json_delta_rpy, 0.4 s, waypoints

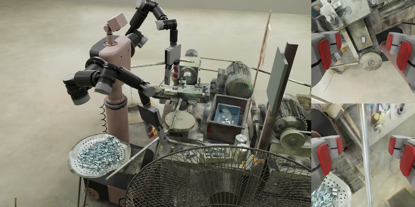R 395 -213 130, 21 10 -97, 87 -47 14, 106. L 327 267 284, 0 -1 -100, -28 -96 0, 106. Camera 851 -1469 1318, -29 77 -56, 94 35 0

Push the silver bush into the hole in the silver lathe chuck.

{"right": {"position": {"x": -0.1, "y": 0.2, "z": -0.1}}, "left": {"position": {"x": -1.7, "y": -0.9, "z": -4.2}, "rotation": {"roll": 0.0, "pitch": 0.4, "yaw": 0.3}, "grip": 0.81}}
